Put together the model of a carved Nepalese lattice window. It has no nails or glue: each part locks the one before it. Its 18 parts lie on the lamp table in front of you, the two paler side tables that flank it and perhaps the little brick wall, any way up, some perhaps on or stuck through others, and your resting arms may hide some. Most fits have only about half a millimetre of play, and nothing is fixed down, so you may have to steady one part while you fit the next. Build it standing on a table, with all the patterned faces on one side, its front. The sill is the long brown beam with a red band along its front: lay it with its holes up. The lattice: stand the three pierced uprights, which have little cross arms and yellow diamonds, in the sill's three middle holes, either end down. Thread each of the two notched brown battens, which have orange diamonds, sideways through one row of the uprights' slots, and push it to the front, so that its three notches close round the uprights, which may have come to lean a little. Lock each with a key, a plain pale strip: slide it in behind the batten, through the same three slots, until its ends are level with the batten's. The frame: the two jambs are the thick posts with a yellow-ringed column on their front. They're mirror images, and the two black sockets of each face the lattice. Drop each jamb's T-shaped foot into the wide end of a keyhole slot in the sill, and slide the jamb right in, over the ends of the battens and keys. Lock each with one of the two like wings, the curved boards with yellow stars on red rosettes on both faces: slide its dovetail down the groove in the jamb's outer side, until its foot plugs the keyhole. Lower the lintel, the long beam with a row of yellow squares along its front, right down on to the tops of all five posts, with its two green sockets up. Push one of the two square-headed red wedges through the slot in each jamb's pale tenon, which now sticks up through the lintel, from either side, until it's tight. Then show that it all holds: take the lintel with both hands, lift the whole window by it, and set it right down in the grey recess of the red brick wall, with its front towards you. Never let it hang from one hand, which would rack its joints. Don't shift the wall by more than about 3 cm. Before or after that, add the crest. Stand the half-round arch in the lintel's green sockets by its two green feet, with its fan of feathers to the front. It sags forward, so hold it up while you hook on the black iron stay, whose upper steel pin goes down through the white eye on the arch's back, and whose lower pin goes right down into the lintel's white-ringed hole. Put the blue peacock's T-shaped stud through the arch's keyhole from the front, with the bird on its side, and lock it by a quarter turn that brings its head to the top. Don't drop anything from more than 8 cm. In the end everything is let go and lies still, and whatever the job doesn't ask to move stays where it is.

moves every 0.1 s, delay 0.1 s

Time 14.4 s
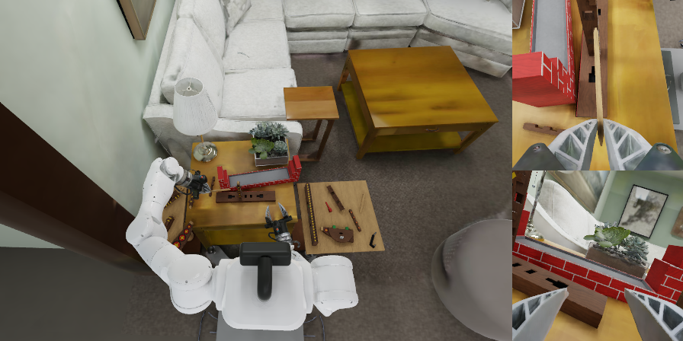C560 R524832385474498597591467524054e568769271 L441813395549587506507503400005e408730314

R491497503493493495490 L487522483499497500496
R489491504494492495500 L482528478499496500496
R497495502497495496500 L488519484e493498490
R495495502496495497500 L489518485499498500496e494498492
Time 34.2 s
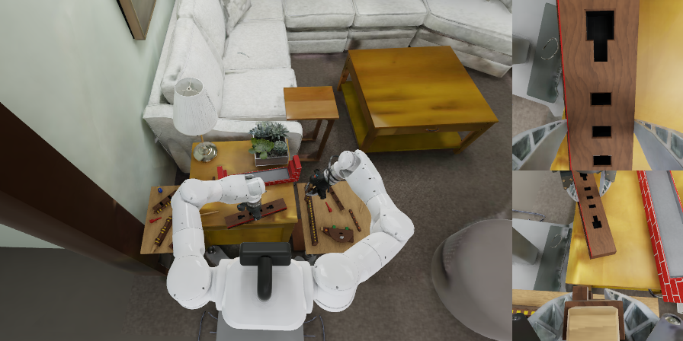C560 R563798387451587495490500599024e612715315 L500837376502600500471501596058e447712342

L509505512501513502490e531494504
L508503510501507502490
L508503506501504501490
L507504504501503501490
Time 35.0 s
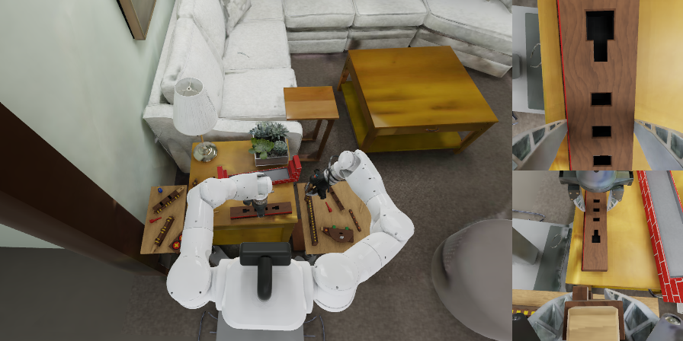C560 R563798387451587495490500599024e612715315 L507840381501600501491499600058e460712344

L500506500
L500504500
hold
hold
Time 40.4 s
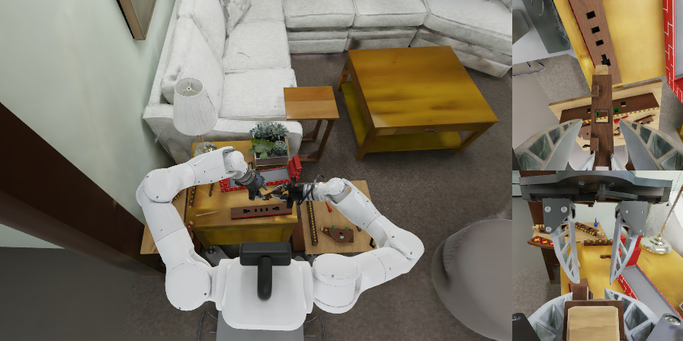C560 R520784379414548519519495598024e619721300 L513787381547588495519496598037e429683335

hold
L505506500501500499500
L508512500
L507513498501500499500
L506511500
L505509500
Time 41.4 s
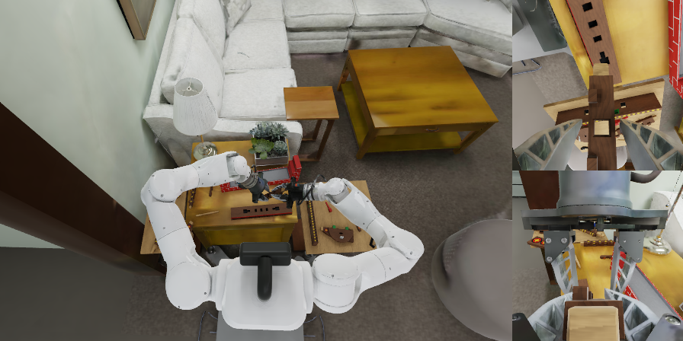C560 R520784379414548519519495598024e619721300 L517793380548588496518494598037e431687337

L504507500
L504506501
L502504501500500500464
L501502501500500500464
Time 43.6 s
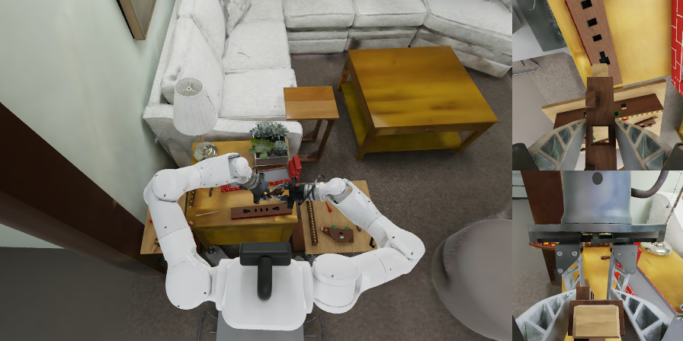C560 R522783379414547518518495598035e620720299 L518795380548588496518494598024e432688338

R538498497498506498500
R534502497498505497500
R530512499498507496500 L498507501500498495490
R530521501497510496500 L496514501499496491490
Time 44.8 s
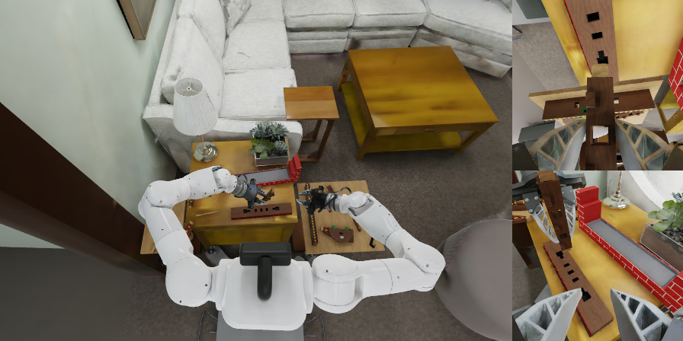C560 R553797379429559538547500588035e625711286 L515806382570571500507494600024e423704335

R531527499496511495500 L492521499497495490490
R521519498497507497500 L495515498498496493490
R521518497497507497500 L495514498498496493490
R525521499497509496500 L496514500498496491490
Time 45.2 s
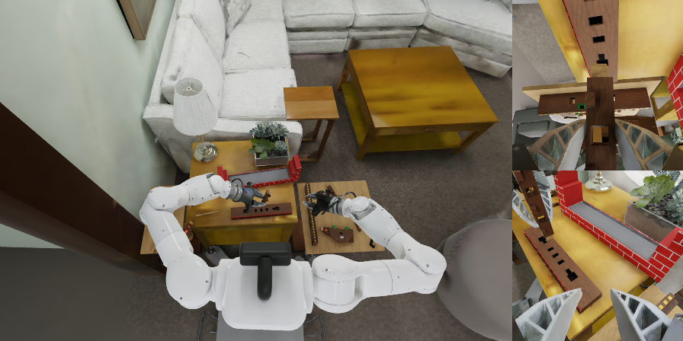C560 R562804380436563544557500582035e626711285 L513812382579562502501496600024e421712333

R526523498496509496500 L493518499497496491490
R522519498497507497500 L495516498498497492490
R512511498498504498500 L498510498499498496490
R504505497 L499511498498498497490
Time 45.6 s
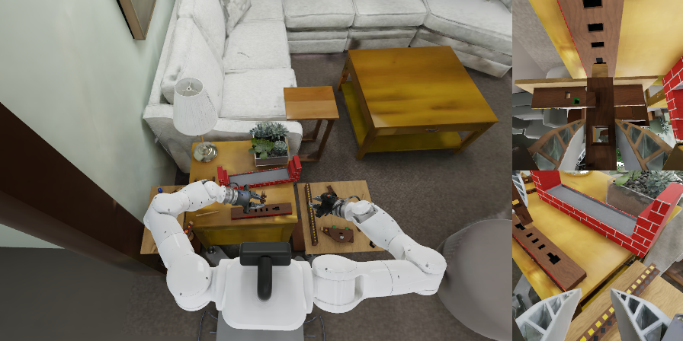C560 R571811380444567549566500575035e626711284 L511817382585553505496498600024e422720331

R501502498 L500511499499498496490
R501502498 L498514498499499497490
R501502498 L499511498499499497490
R501502498 L500508499
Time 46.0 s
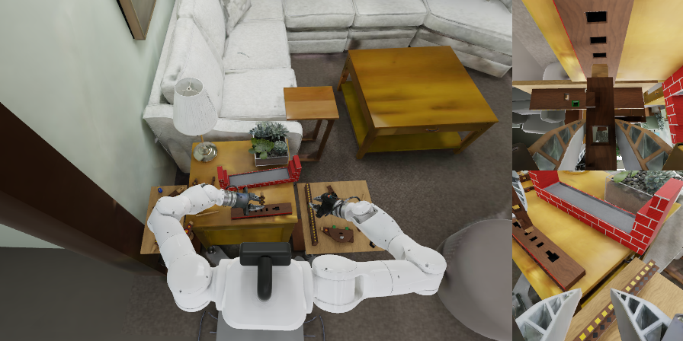C560 R571811380445568549567500575035e626711284 L511821382587549506494499600024e424725330

R501502498 L500508498499499498490
R501501498 L500506499
L500505499
L501505499
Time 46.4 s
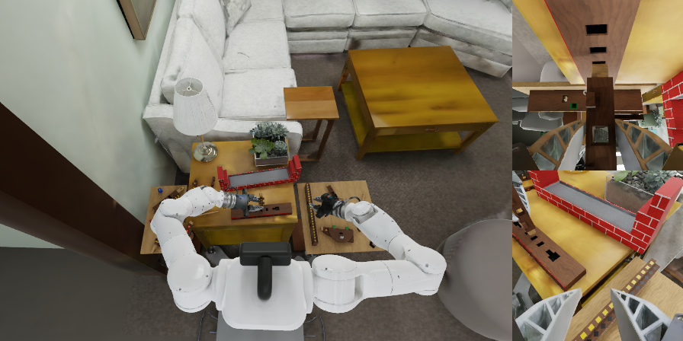C560 R571812380445568549567501575035e626711284 L510824382588547507492499600024e425729330

L501505499
L501504498
L501501498
hold
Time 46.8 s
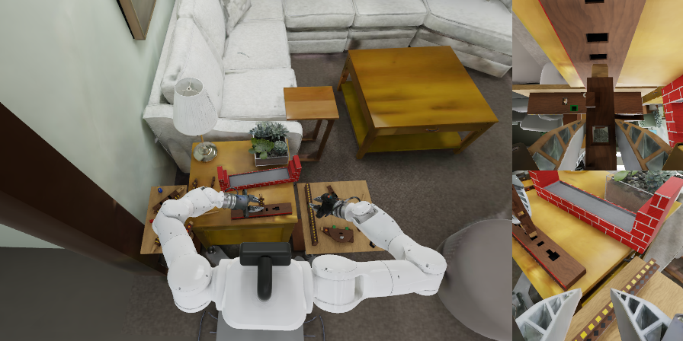C560 R571812380445568549567501575035e626711284 L510825382588547507492499600024e426730330

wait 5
L499503500499499501490
L498506500498498502490
L499507500
L499508499
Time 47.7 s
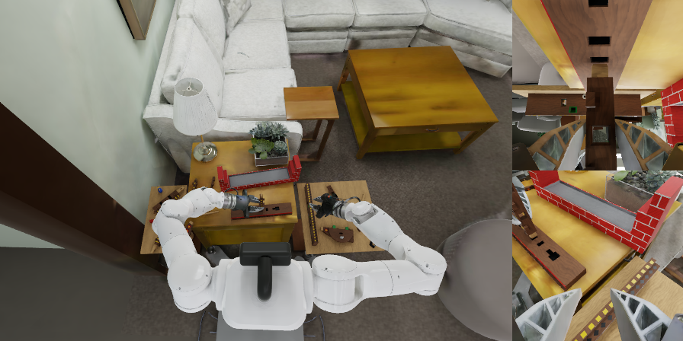C560 R571812380445568549567501575035e626710284 L510826382587548508491501600024e426730330

L500507499
L500507499
L500507500
L500506499
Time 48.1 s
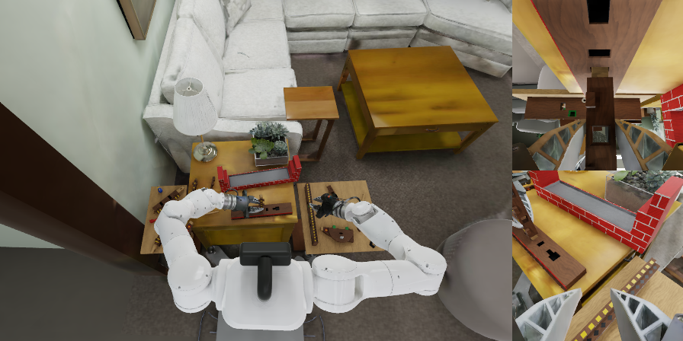C560 R571812380445568549567501575035e626710284 L510829382587549508491501600024e428732329

L501506499
L501507499
L500506499
L500503500
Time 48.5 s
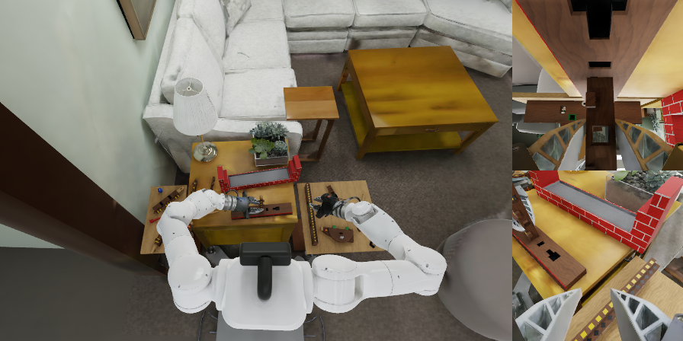C560 R571812380445568549567501575035e626710284 L510831382587548508491501600024e429734329

L500500500
hold
hold
hold
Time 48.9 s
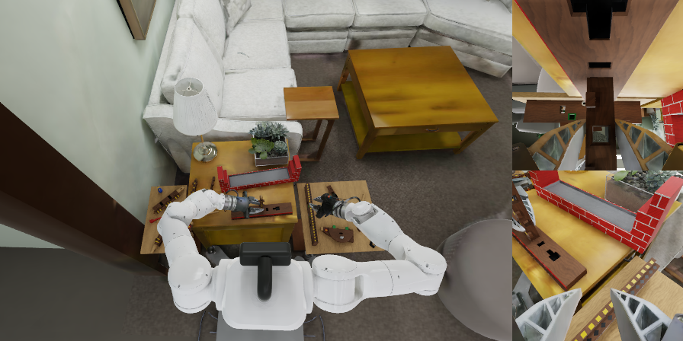C560 R571812380445568549567501575035e626711284 L510831382587548508490501600024e429734329

hold
R511509507502504497500 L500500500500500500514
R522517514505508493500 L500501500500500500508
R520518511504507493500 L500501500500500500506
R519518510504507494500
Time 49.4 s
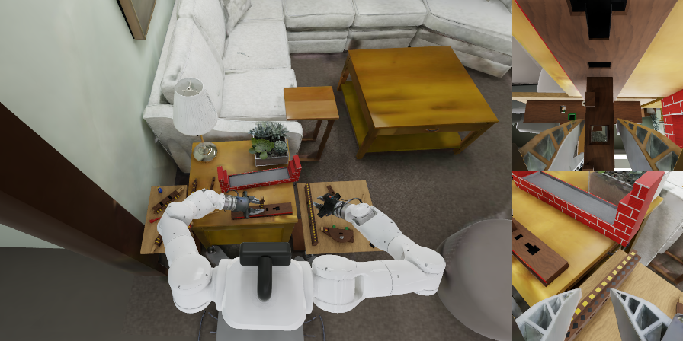C560 R577816383453569555572493569035e626712284 L510831382587548508491501600032e429734329

R523519514505508492500
R519518511503507493500
R518518512504507494500 L494497499
R522520514505508493500 L488493499
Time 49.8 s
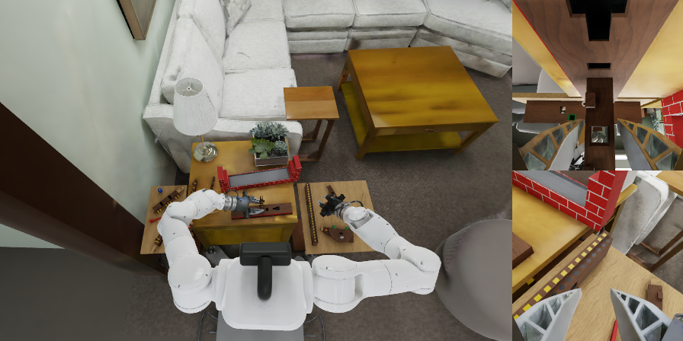C560 R587822389468570564578481560035e625715285 L510831382587548508491501600032e429734329

R518519510504507494500 L486492500
R517519512504507494500 L479490500500498500494
R521520514504508492500 L470488500500497500494
R517518512504507493500 L469490502500497501500
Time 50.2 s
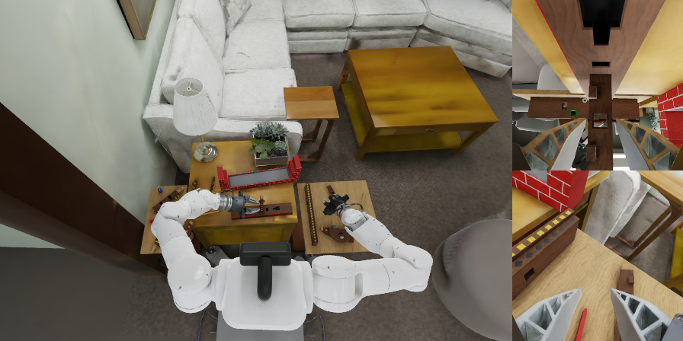C560 R598829394484568572581468549035e623721288 L503828382587548509489502599028e424731328

R516518512504507494500 L471496506499492502500
R520521514505509493500 L470501509498487502500
R516519512504507494500 L473502507498488502500
R503512505501503498500 L472502509498488502500
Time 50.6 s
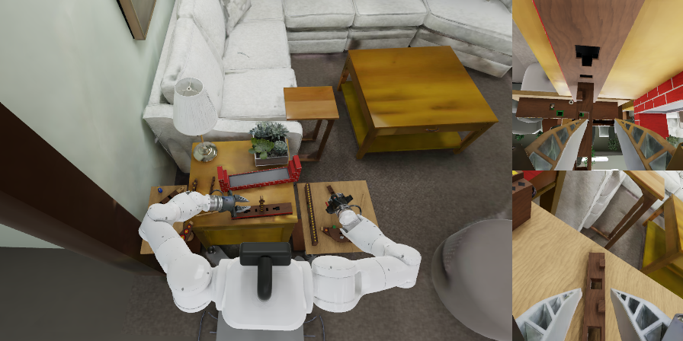C560 R608836399500564577582456536035e619728291 L491827385584550519476503597027e416727324

R498504502 L469502512498486502500
R498501502 L473503509498488502500
L474502507498488502500
R499499501 L470502510498486502500
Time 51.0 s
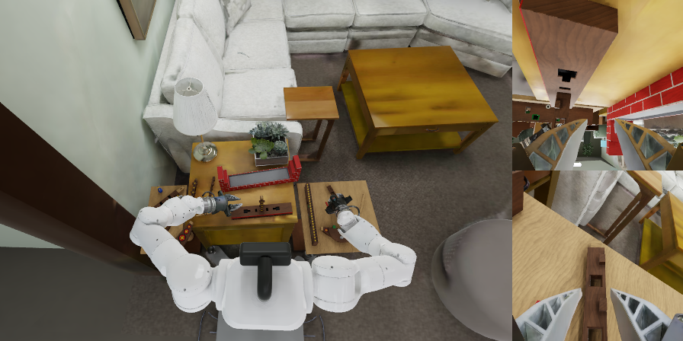C560 R608838400502564577583455535035e617731292 L480828389578554533459505591027e410724320

R499499501 L474502508498489502500
R499499501 L474502508498489502500
L469502511498486502500e488498486
L473502509499488502500e490499487
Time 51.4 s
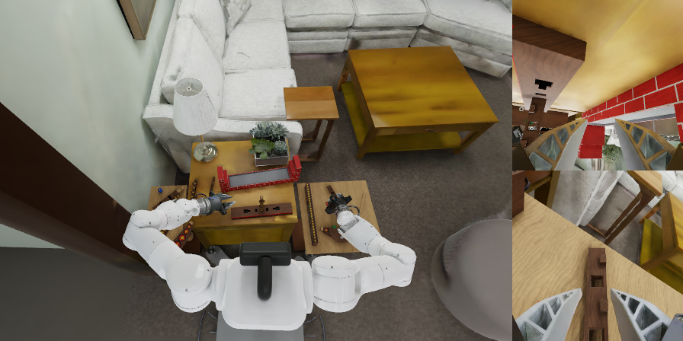C560 R608838400502564577583456535035e617731292 L468829393569557544443506582027e406722316

L475502508499488501500
L471503509498486502500
L474503508498488502500
L475501508498488501500
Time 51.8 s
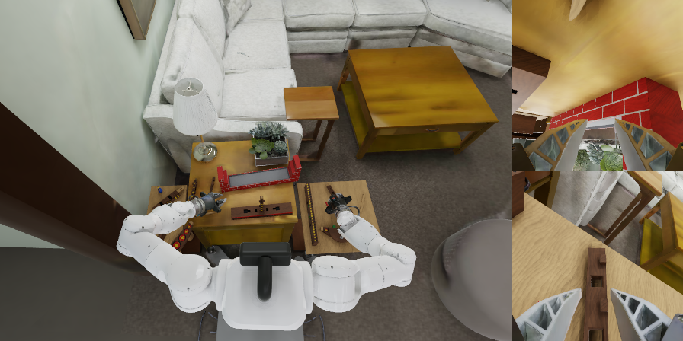C560 R608838400502564577583456535035e617731292 L457831397558560555429505570027e402721312

L470502512498486502500
L475502508499489502500
L476502508499489502500
L469503510498486502500
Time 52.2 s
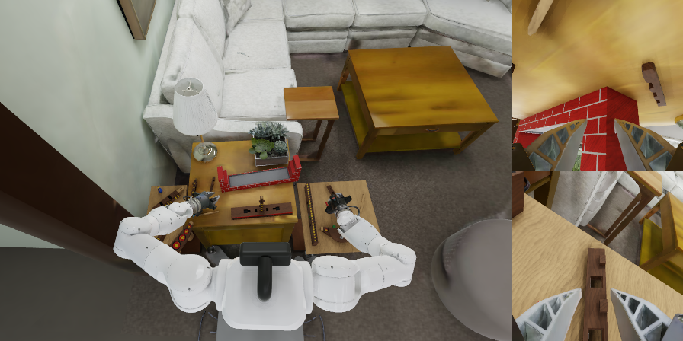C560 R608838400502563577583456534035e617731292 L446832401546563563417505556027e401720310

L475502508498488501500
L475502508498488501500
L470503510498486502500
L475502509499489502500
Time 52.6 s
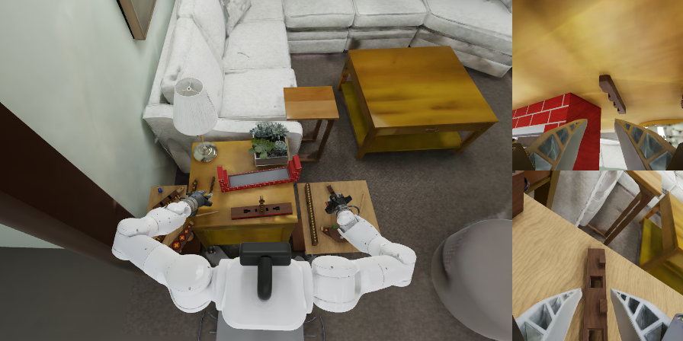C560 R608838400502563577583456534035e617731292 L435833405532566568408504539027e400720309

L475502508498489502500
L472503509498488502500e499504496
L475501510499489502500e500505497
L485501505499493501500
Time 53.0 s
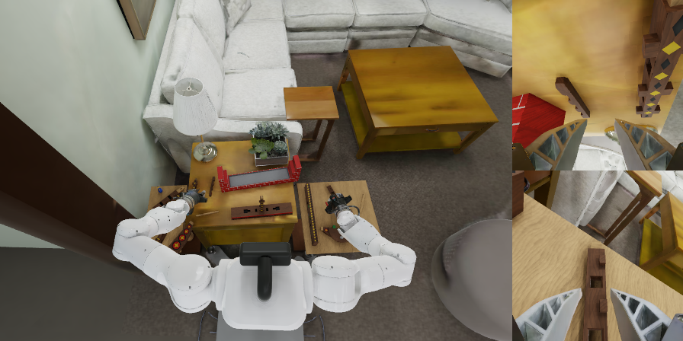C560 R608838400502563577583456534035e617731292 L424834409519568571403502524027e400721308

L488501503499495501500
L487501505500494501500
L487501505500494501500
L490501503499495501500
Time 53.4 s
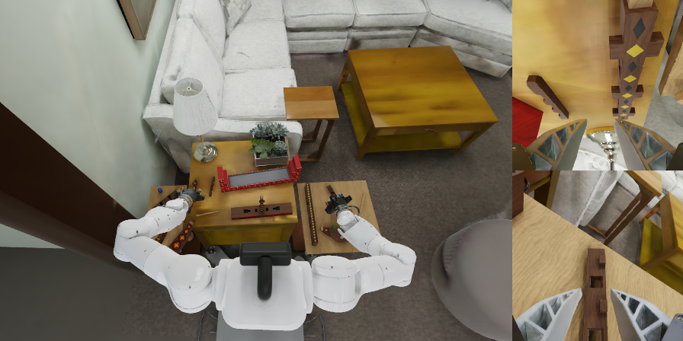C560 R608838400502563577583456534035e617731292 L419835411512569571401501515027e400721308

L491500503499496501500
L493500504
L494499504500498500500
L494500503500497500500
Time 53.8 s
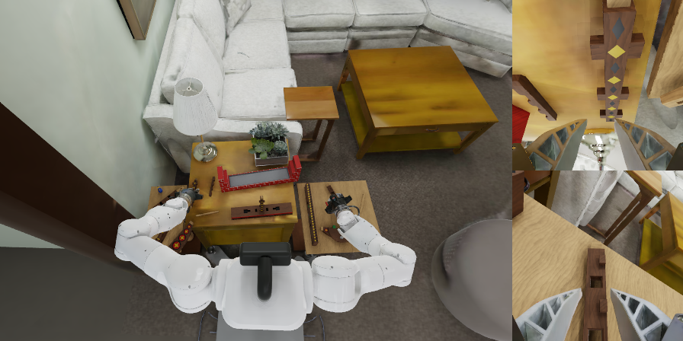C560 R608838400502563577583456534035e617731292 L415835411508570571401500510027e400722309

L495500502500497501500
L495500502500497501500
L497500502
hold
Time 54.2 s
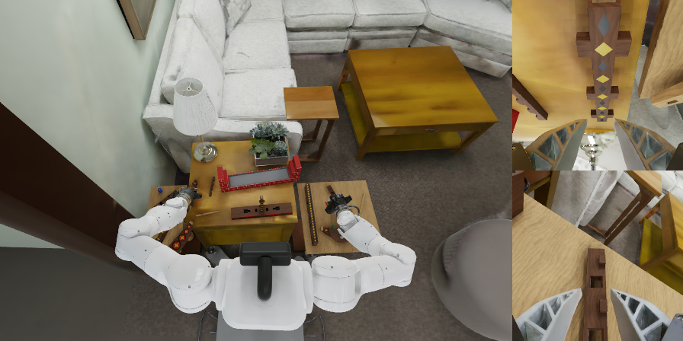C560 R608838400502563577583456534035e617731292 L413836412504570571400500506027e401722309

hold
hold
hold
R500505506500500502500
R501510512499500503500
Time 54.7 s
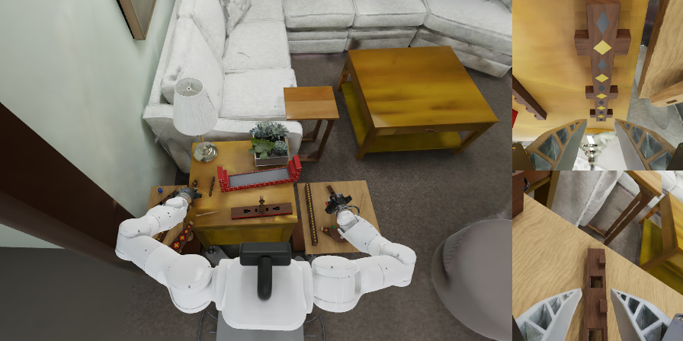C560 R608839400501563577583456535035e617731292 L413836413504570571400500506027e401722309

R501510514
R499508514
R498508512
R498508511
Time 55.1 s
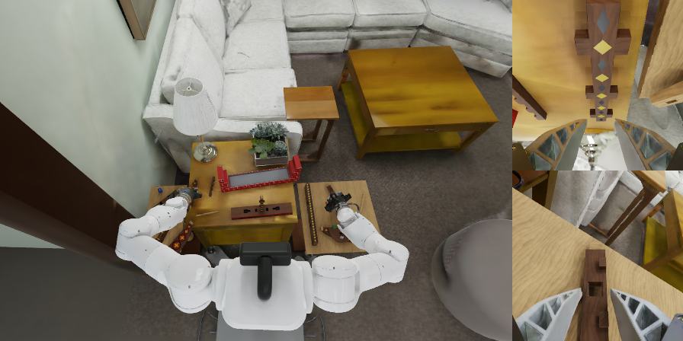C560 R608843405500564577584458535035e614735296 L413836413504570571400500506027e401722309

R498504507500499501465
R498501503500499501465
R501500501499500500478
R501500500500500500478
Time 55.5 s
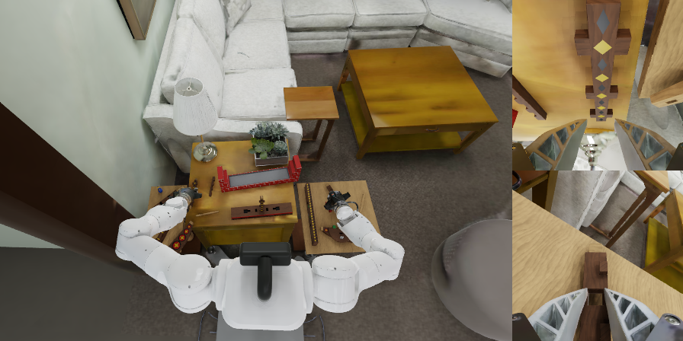C560 R608844407499564577584459535024e612736297 L413836413504570571400500506027e401722309

R500500500500500500478
R501496500
R501492500
R502479501
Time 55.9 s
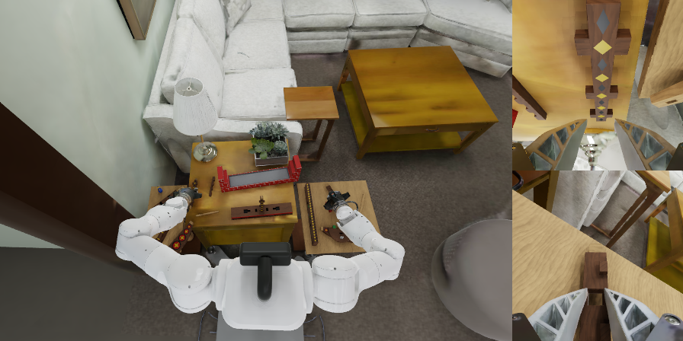C560 R607844407499565576584459536024e613736297 L413836413504570571400500506027e401722309

R504469501
R505477502
R506490501
R503499499
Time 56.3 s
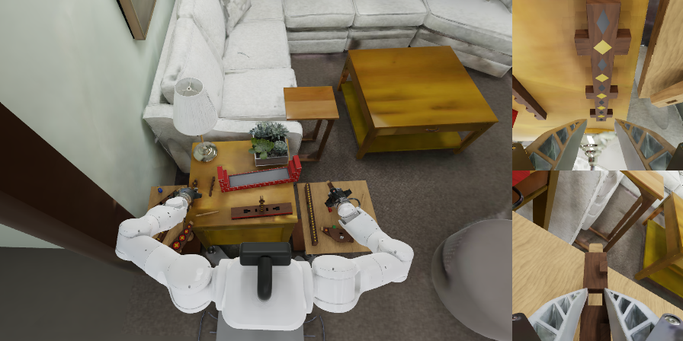C560 R607835407499564576584459536024e616731295 L413836413504570571400500506027e401722309

R502500499
R503500499
R503500499
R502500499
R502500499
hold
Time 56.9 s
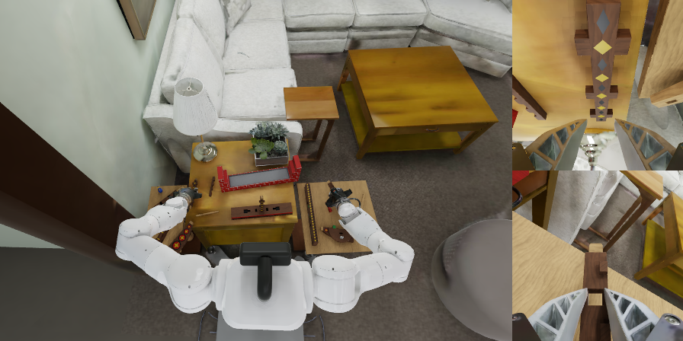C560 R608835407499564576584459535024e616730295 L413836413504570571400500506027e401722309

hold
R499494498496506504490
R497487498491511508490
R492479502491512509490
R491478503492512509490
R487480501492512509490
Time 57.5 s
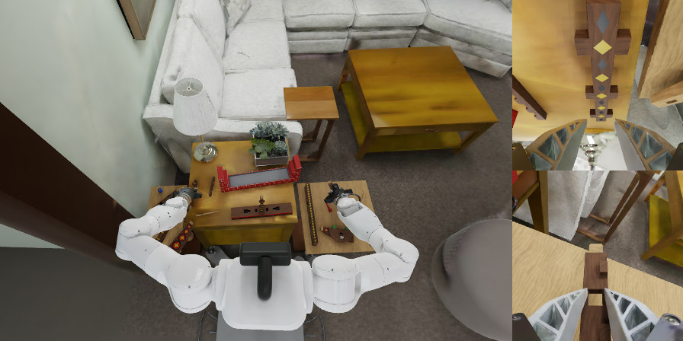C560 R606832405503574567593473526024e618728295 L413836413504570571400500506027e401722309

R486481500491512509490
R481483499491511509490
R478484499492512509490
R473486498491512510490
